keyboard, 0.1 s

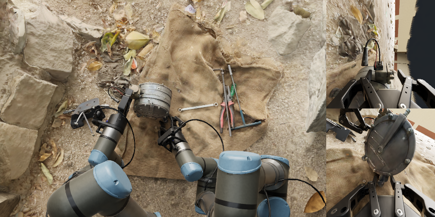R 10 1397 108, -34 60 73, 71 -34 61, 47. L -136 1287 204, 34 30 89, 12 -95 27, 80. Camera 1439, 0 99 11, 100 0 0

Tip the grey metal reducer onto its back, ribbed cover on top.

R> f1 w1 x1 L> d1 f1 w1
